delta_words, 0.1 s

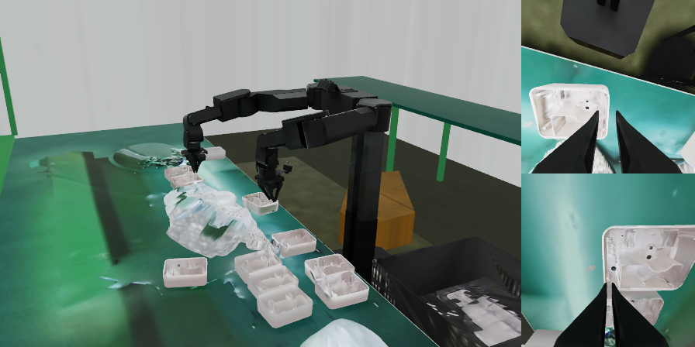R -289 706 1973, 0 100 1, -88 0 -48, 6. L 44 702 1654, 13 99 10, 61 0 -80, 25. Camera 765, 0 34 94, 100 0 0

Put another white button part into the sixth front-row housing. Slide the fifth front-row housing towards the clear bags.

R near 2 tipaway 0 close 6 L right 3 up 2 away 3 cw 1 open 1
